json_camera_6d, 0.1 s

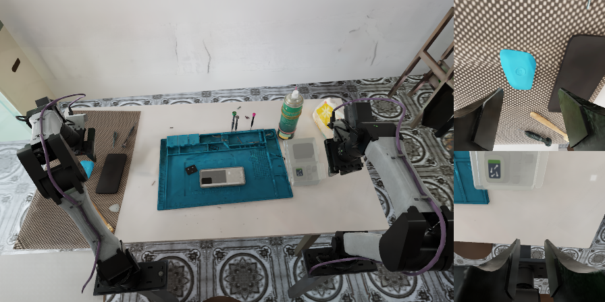R 333 62 853, -3 26 96, 99 -10 5, 33. L -514 28 1000, 2 37 93, 100 -8 1, 73. Camera 906, -1 -56 -83
{"right": {"position": [0.333, 0.062, 0.853], "rotation": [-0.109, -0.960, 0.258, 0.994, -0.098, 0.053], "gripper": 0.033}, "left": {"position": [-0.514, 0.028, 1.000], "rotation": [-0.078, -0.927, 0.368, 0.997, -0.079, 0.012], "gripper": 0.073}}

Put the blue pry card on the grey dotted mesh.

{"right": {"position": [0.333, 0.062, 0.853], "rotation": [-0.108, -0.960, 0.258, 0.994, -0.098, 0.051], "gripper": 0.033}, "left": {"position": [-0.506, 0.004, 0.961], "rotation": [-0.066, -0.968, 0.242, 0.998, -0.063, 0.020], "gripper": 0.073}}
